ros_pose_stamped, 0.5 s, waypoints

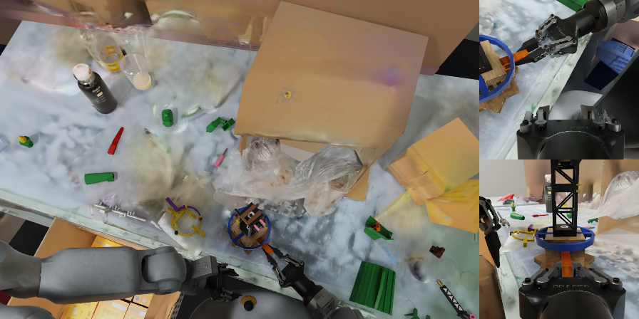R 281 -47 40, 74 62 -25, 64 -77 -1, 16. L 182 39 52, -10 -56 -82, -97 -12 20, 54. Camera 151 36 1158, 34 -1 -94, -4 -100 0
right_pose: {position: {x: 0.2809, y: -0.0469, z: 0.0404}, orientation: {x: -0.744, y: -0.267, z: -0.574, w: 0.214}}
right_gripper: {position: 0.0160}
left_pose: {position: {x: 0.1816, y: 0.0392, z: 0.0520}, orientation: {x: 0.735, y: -0.610, z: 0.147, w: 0.257}}
left_gripper: {position: 0.0538}

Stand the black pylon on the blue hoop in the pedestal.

right_pose: {position: {x: 0.2842, y: -0.0440, z: 0.0404}, orientation: {x: -0.744, y: -0.267, z: -0.575, w: 0.214}}
right_gripper: {position: 0.0000}
left_pose: {position: {x: 0.1815, y: 0.0391, z: 0.0520}, orientation: {x: 0.735, y: -0.610, z: 0.147, w: 0.257}}
left_gripper: {position: 0.0535}
